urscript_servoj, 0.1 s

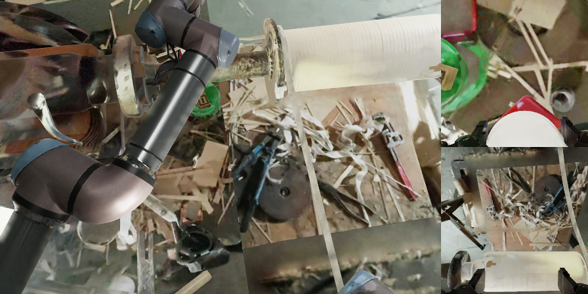R joints 44 -128 110 -94 -70 -41, 372 -463 442, 50 -1 -87, 2 100 0, 88. L joints 56 -15 11 -85 -90 20, 820 8 49, 0 0 -100, 80 60 0, 86. Camera 123 -5 1153, 34 -4 -94, -11 -99 0
servoj([0.7651, -2.2277, 1.9146, -1.6426, -1.2142, -0.7092]) # right
rq_move(0) # right
servoj([0.9760, -0.2624, 0.1918, -1.4894, -1.5650, 0.3474]) # left
rq_move(3) # left

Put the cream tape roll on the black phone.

servoj([0.9694, -0.2270, 0.1622, -1.4947, -1.5640, 0.3755]) # left
rq_move(116) # left
